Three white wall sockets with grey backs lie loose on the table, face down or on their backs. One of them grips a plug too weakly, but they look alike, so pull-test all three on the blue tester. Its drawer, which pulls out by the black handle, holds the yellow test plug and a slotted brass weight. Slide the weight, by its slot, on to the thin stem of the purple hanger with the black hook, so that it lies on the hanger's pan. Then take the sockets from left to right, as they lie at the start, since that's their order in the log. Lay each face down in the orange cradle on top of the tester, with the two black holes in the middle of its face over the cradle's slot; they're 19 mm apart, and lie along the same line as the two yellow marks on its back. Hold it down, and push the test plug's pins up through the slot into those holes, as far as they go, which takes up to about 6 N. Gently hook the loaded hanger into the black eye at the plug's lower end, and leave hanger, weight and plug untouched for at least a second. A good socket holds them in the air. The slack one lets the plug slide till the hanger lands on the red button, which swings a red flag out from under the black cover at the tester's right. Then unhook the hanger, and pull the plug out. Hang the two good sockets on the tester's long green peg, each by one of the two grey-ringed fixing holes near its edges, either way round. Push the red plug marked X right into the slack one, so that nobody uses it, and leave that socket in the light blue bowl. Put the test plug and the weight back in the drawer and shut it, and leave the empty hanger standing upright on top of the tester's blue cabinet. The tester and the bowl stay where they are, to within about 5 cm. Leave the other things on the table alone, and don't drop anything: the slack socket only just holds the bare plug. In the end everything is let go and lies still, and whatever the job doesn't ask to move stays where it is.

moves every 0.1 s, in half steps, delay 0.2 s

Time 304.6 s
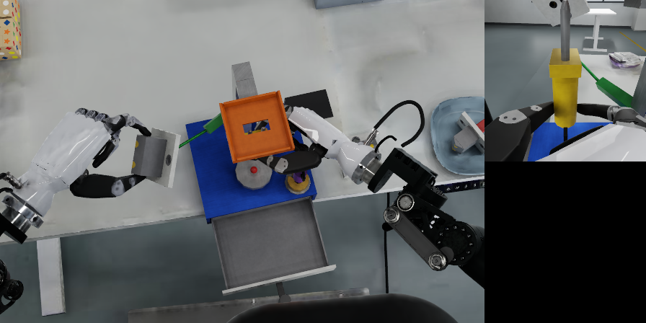C573 R505752330404514478477500597020e597718265 L463729319593536505509464593051e389677239

L469558483488474475490
L471556485488474475490
L481552488488474475490
L485550493490474475490
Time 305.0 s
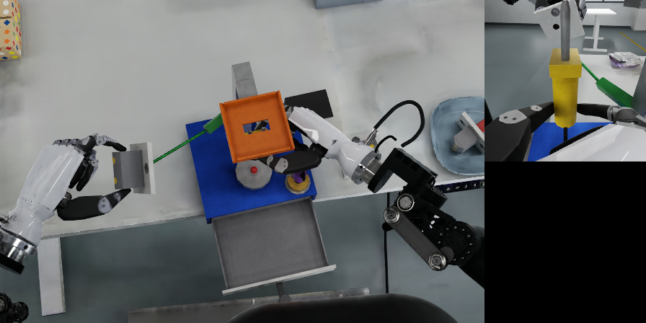C573 R505752330404514478477500597020e597718265 L456738317596521520487470595051e389685235

L492548495490474475490e519570464
L496546496490474475490e524572456
L499528494493484483490
L500524498493486485490
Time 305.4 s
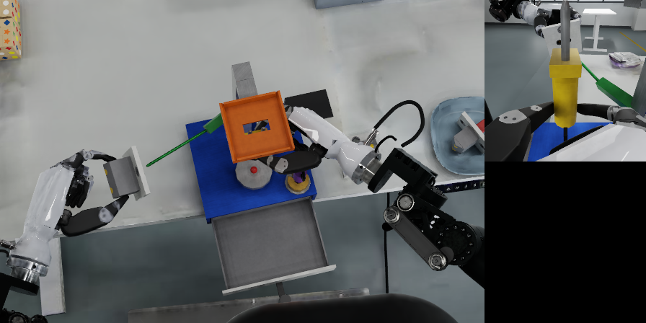C573 R505752330404514478477500597020e597718265 L454749316592505539463483591051e392697230

L502522502495484486490
L504526498493484485490
L502516498495490490490
L504512500497492492490
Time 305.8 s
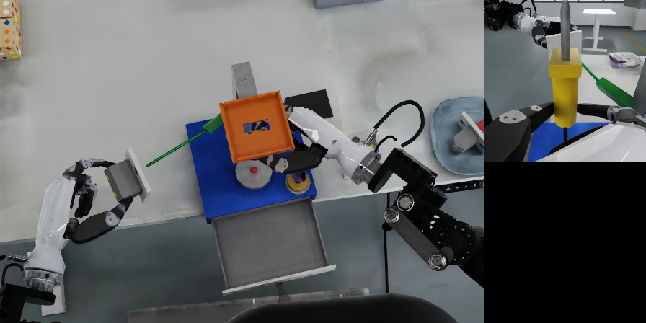C573 R505752330404514478477500597020e597718265 L454753316588498547453490588051e396705225

L504512502497490490490e524532474
L506514501497490490490e529536470
L504516500497490490490
L506516501497490490490
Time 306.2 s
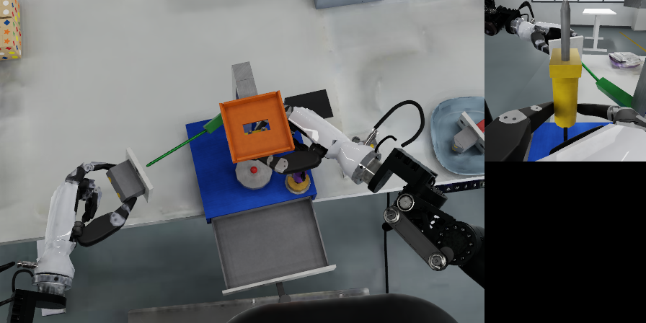C573 R505752330404514478477500597020e597718265 L454756316584493554446496584051e400711221

L504508500497494494490
Le511510487
Le509508487
hold
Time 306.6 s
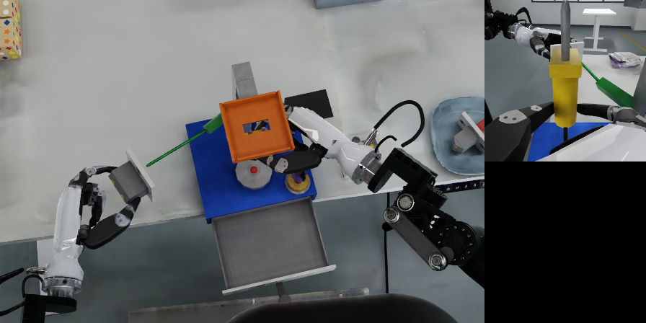C573 R505752330404514478477500597020e597718265 L455758317581491558442500582051e403715219

hold
L504498498
hold
hold
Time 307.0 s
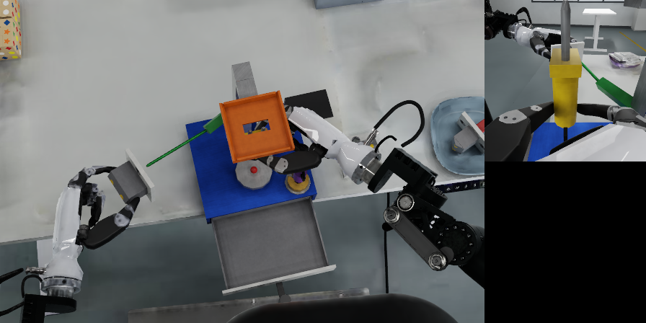C573 R505752330404514478477500597020e597718265 L455758317581491558442501581051e404715218

hold
R504500502500500498490
R508500503502500496490
R510500505
R509500507502500496490
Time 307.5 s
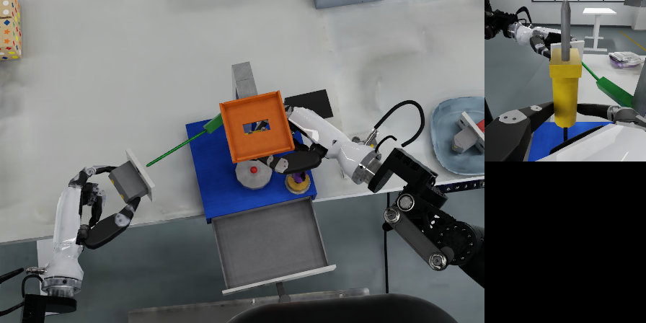C573 R505752330404515477477500597020e597718265 L455758317581491558442500581051e404715217

R509500509503500494490
R509500509
R507498507502500496490
R507498507502500496490
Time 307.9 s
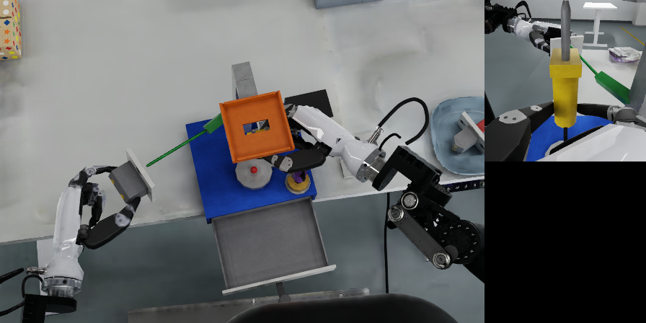C573 R507753331404518478477500597020e598717265 L455758317581491558442500582051e404715217

R509498509503500494490
R509498509
R509498507500500496490
R507500507500500496490
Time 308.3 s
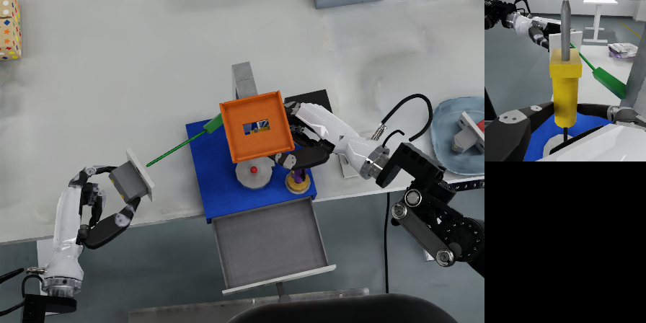C573 R509753332405521478477500597020e599716266 L455758317581491558442500581051e404715217

R505498506
R502498504
hold
hold
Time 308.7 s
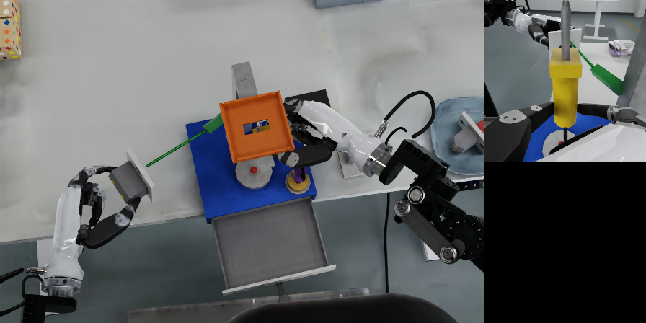C573 R509753332405522478477500597020e599716266 L455758317581491558442500581051e404715217

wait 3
R504500504502500496490e500498502
R511502513509498491490e500496504
R522504526513496485490e497494508
R535508541518496477490e497492510
R548512550521496470490e497490514
R557516557521498466490e495488516
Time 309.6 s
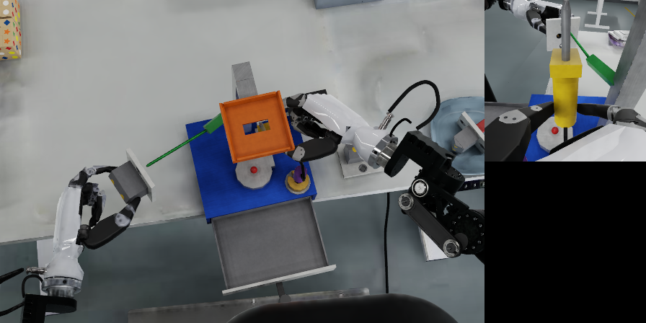C573 R514755337409536478474494596020e599715267 L455758317581491558442500581051e404715217

R569520562519500462490e495488516
R581520563516500459490e494486518
R589520562514502459490e494486518
R593518558510506459490e495486516
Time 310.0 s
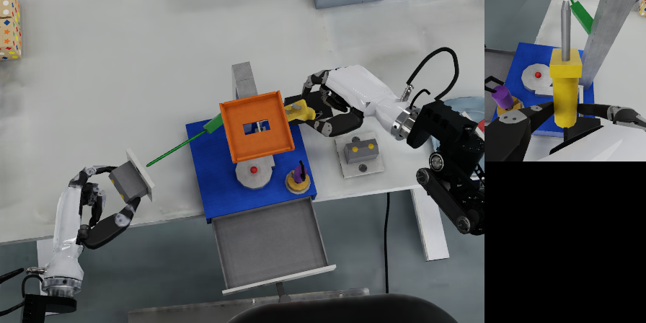C573 R529760349424563484470489595020e598712270 L455758317581491558442500581051e404715217

R592516550505506460490e495488514
R587512542503506466490e495488514
R572510530500506474490e497490512
R554506521500506480490e497492508
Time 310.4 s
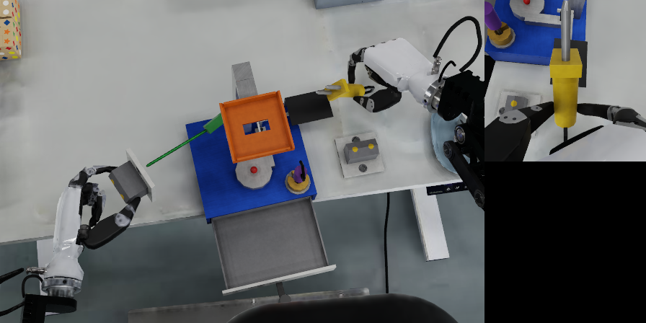C573 R549764360445583490471492595020e597710273 L455758317581491558442500581051e404715217

R531502513501504490490e498496504
R511500507e500498502
hold
hold
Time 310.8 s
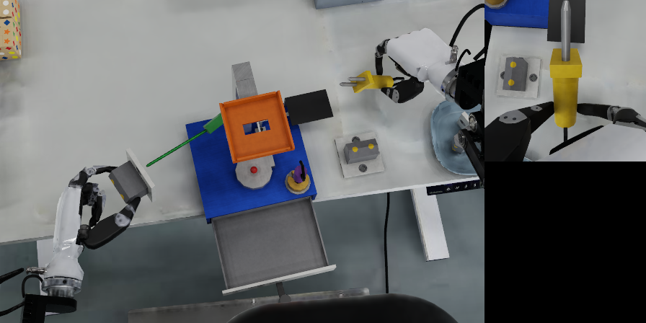C573 R556765363453588491473495596020e597709274 L455758317581491558442500581051e404715217

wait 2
R502508498500500496490e498500502
R510538497500502482490e494500503
R524570496499504466490e485500509
R536582499502502456490e477502512
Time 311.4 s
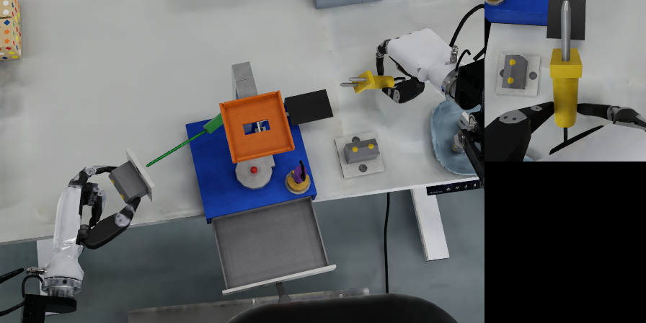C573 R557767363456589492473496596020e596709275 L455758317581491558442500581051e404715217

R544578504507500448490e473502514
R548564506512500449490e473502514
R543540512516498453490e477500510
R537522515513498463490e479500508
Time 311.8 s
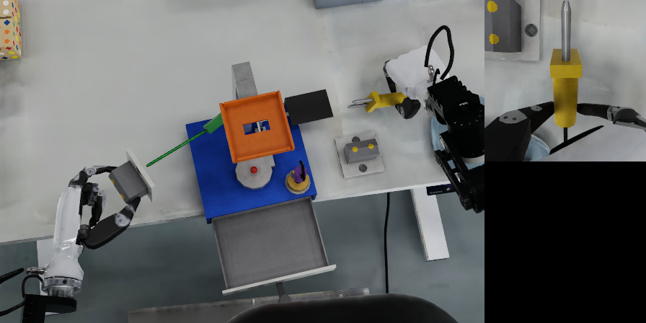C573 R568785362493600496474502597020e592709277 L455758317581491558442500581051e404715217

R519508514510498479490e485500507
R503500506505498492490e494500503
hold
hold
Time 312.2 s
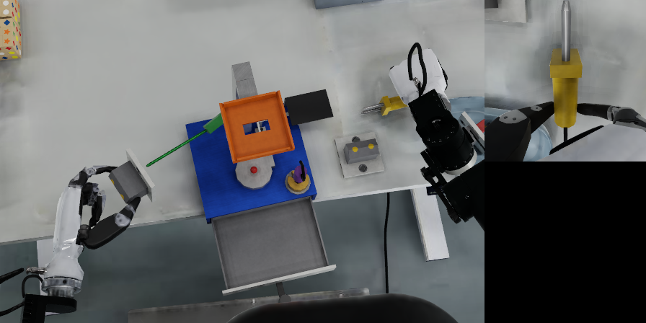C573 R573788364511599503473500596020e589709278 L455758317581491558442500581051e404715217

hold
hold
R500512500 L507502507
R498524498 L517504512
R494524495 L517502512e525522494
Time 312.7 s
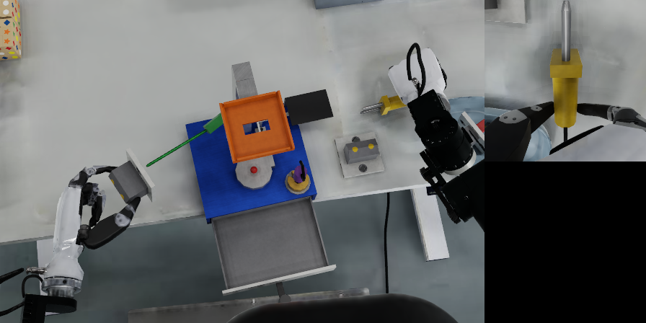C573 R573788365511599503473500596020e588709279 L455758317581491558442501582051e404716217

R494516495 L517502514e529526488
R498508496 L519504516
R498504498 L513502511
R498504498 L515502513
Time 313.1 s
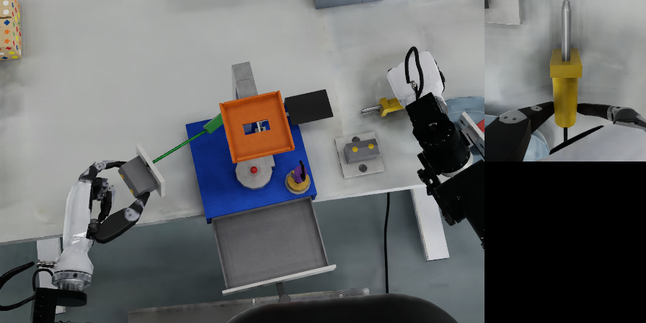C573 R573791365511599504473500596020e585710279 L459758319581491558442500582051e408719217

R498504498 L519504516e535526493
R498502498 L515502511e538526483
Re501492506 L511504509
Re501492506 L513504511
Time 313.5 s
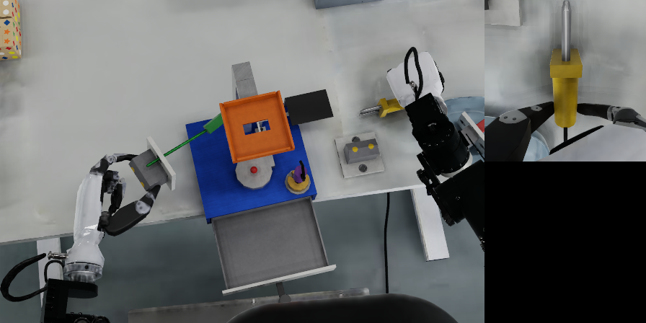C573 R573791365511599503473500596020e585710279 L462759322582491557443500582051e412723218

L515502513502500498490
L513502511e537520491
L513502511e541522486
L511504509
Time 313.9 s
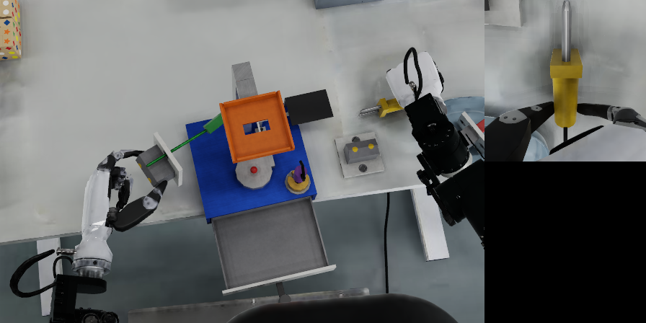C573 R572791365511599504473500596020e585709279 L465760324581490557442500582051e417726217

L509504509
L509502509
L509500507e527512494
L509502507e529512492
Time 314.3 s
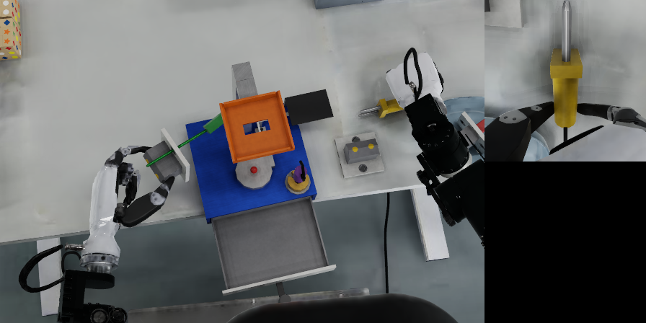C573 R572791364511599503473500596020e585709279 L468760325581490558442500582051e422729216

L506504505
L505502506
L507500507
L506500505
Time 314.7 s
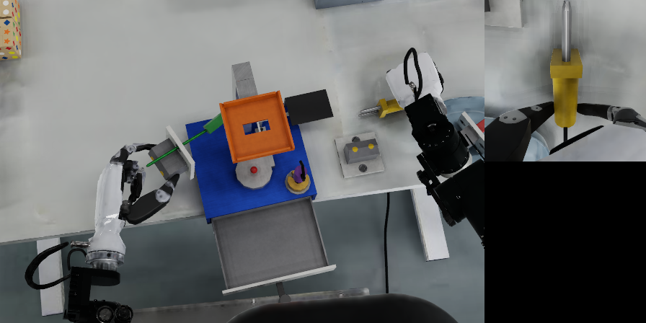C573 R572791364511599503473500596020e585709279 L469761327581490558442500582051e426730216

L504502504e516506497
L505502506e518506498
L506502505
L506502505
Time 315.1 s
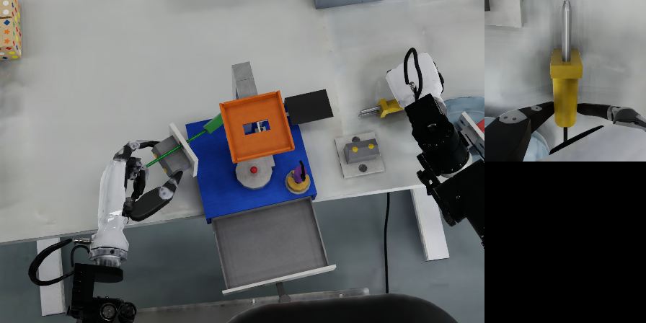C573 R572791364511599503473500596020e585709279 L471761328581490557442500582051e428731216

L507502507
L507502507
L507500507
L504500504
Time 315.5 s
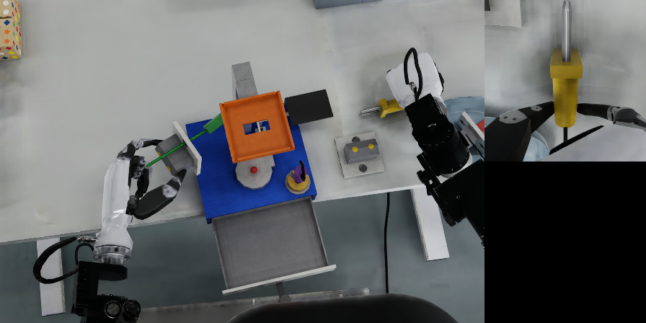C573 R572791364511599503473500596020e585709279 L472761329581490558442500582051e429732217

hold
hold
hold
hold
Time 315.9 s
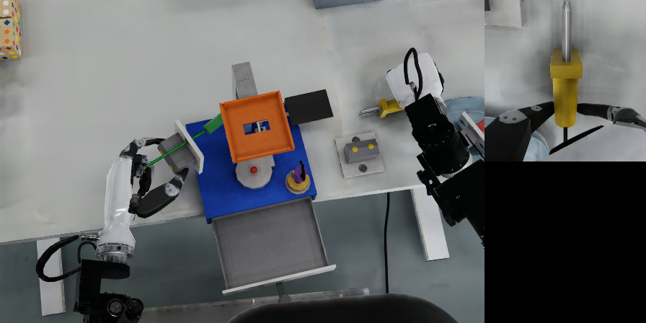C573 R573791364511599503473500596020e585709279 L473761329581490558442500582051e430732217

R500500500500500500523 L500498500500498500523
R500500500500500500523 L500500500500498500523
R500500500500500500514 L502500500500500500514
R500500500500500500505 L500502500500500500505
hold
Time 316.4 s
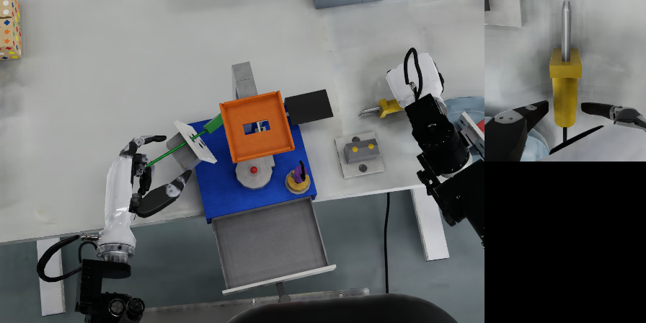C573 R573791364511599503473500596032e585709279 L473761329581490558442500581063e430732218

hold
hold
hold
hold
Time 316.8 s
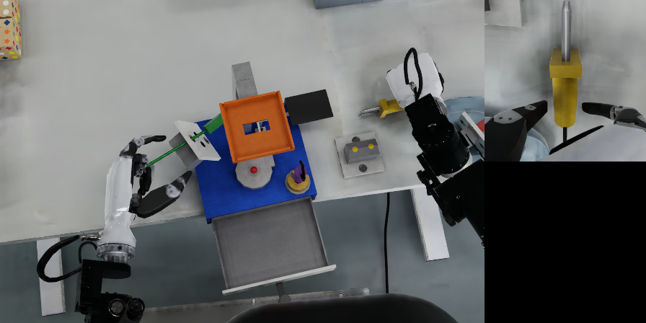C573 R573791364511599503473500596034e586709279 L473761329581490558442500581064e430732217

R498488500 L492498495
R496476500 L485496491
R496470500 L481494486
R498468502 L483494486
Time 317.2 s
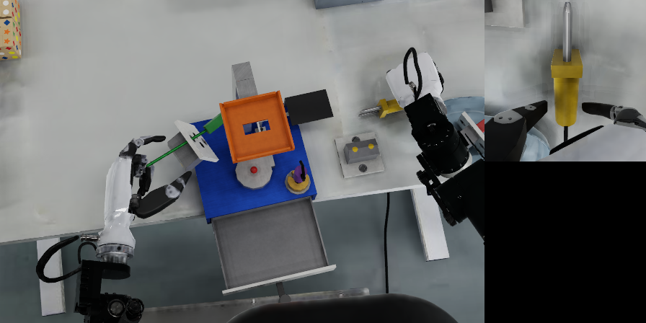C573 R572790364511599503473500596034e587708279 L471761328581490558442500581064e429732217

R500478502 L489496491
R492480497499500508500 L487496491
R485480491497500516500 L483494488
R485482485494500518500 L479494486
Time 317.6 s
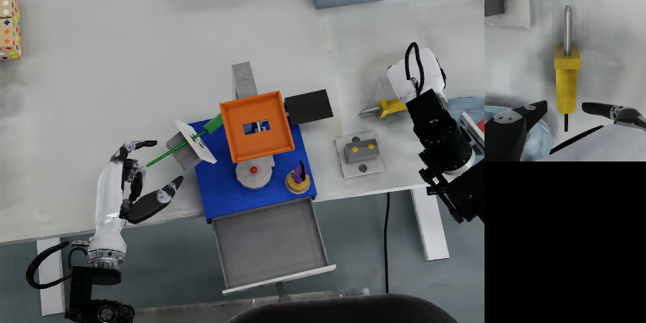C573 R571785364509600503473500596034e592706279 L469760326581490558442500581064e427731214

R489486485495502516500 L483494486
R487488483497502516509 L491496491
R486488481496502518509 L496498498
R486490477494502518506
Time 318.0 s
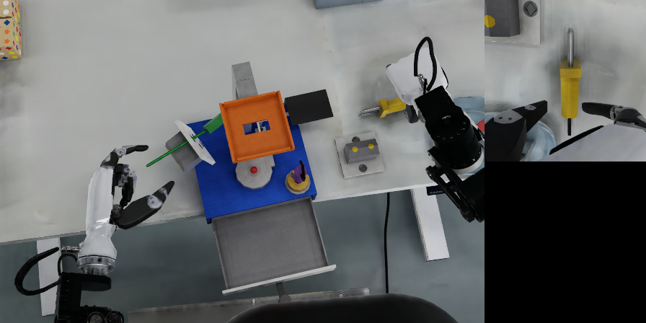C573 R567781361497600500474499597037e597705277 L466759324581490558441500581064e425729212

R486490479494502518500
R486492477494502520500 Le508502495
R488494475496502520500 Le508502495
R488496473496502520500
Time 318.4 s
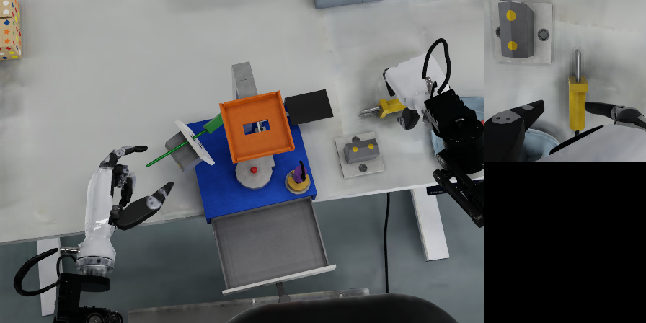C573 R564779357483598496476499597039e601705274 L466759324581490558442500581064e425729212

R490496477496502518500
R490498479496502520500
R490500479496502522500
R490504477494502520500
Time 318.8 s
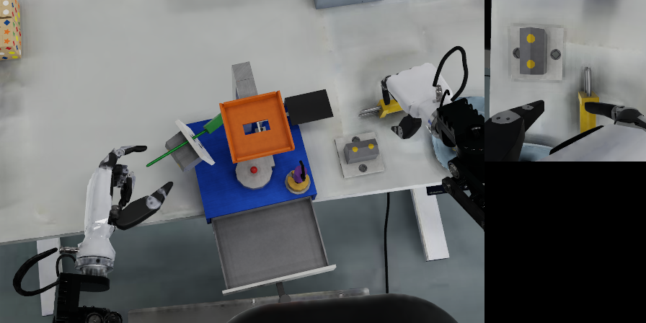C573 R561777353471596495477498597039e605705271 L466759324581490558442500581064e426730211

R493502483497502514500
R493502485497502516500
R491504485496500518500
R493506485496500518500
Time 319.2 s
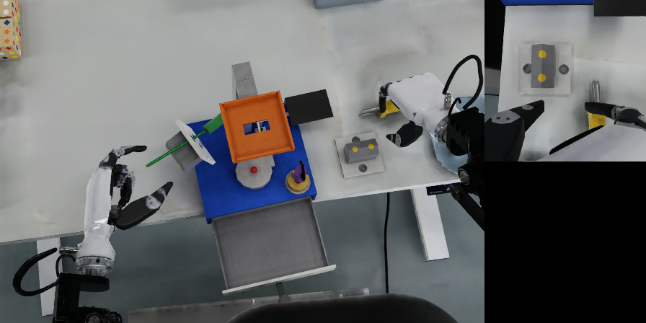C573 R559777349459591493479498598039e607706268 L465759324581490558441500581064e426730211

R495504488497502516500
R499504492497502510500
R497506492497502510500
R495504492497500514500
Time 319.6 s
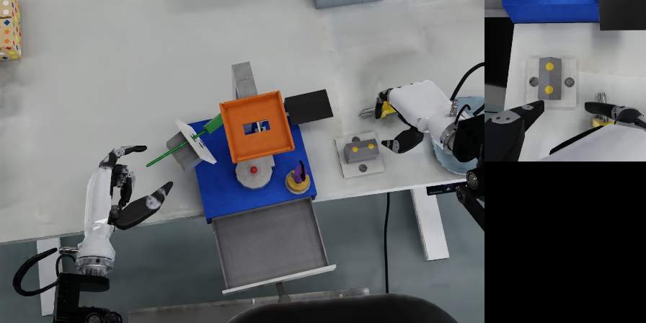C573 R558778347448585490479499598040e608708266 L466759324581490558442500581064e426730211

R493506489497500514500
R495504492497502512500
R493504491497500512500
R495504492497500510500
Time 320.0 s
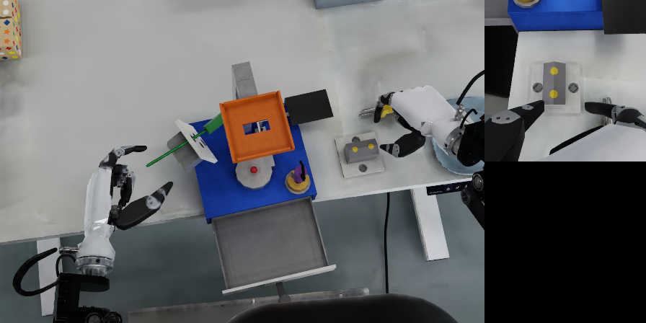C573 R557779345442581489480499598040e608709265 L466759324581490558442500581064e426730211

R494504495497500508500
R494504495497500508500
R495504494499500510500
R493504491497500512500
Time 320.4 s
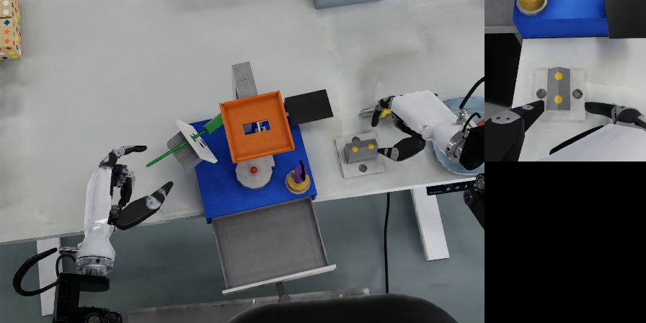C573 R556779344436576487480500598040e607710265 L466759324581490558442500581064e426730211

R493506491497500512500
R493504493497500512500
R495504492497502512500
R495504494497502510500
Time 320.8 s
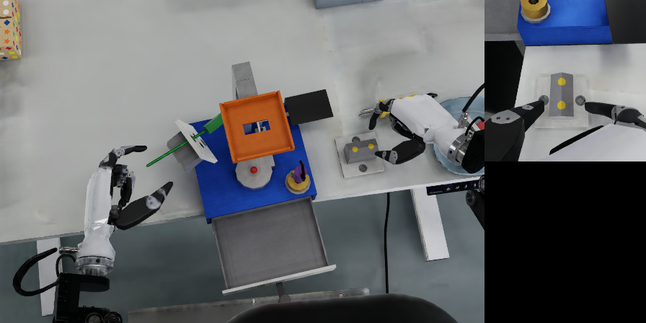C573 R555780342430570486480500598040e606711264 L466759324581490558442500581064e426730211

R496504496
hold
hold
hold
